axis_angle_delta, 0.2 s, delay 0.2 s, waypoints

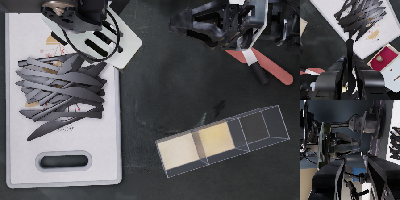R 30 -50 221, 12 99 0, 0 0 -100, 27. L -2 80 205, 0 3 -100, 59 81 2, 10. Camera -116 -2 709, 7 -2 -100, 0 -100 2

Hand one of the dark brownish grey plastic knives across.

right position: 0.1 0.0 0.0; rotation: -0.74 -0.03 0.68 0.2; gripper: 2.6
left position: -0.3 -1.8 2.9; rotation: -0.12 0.00 -0.99 15.8; gripper: 0.3
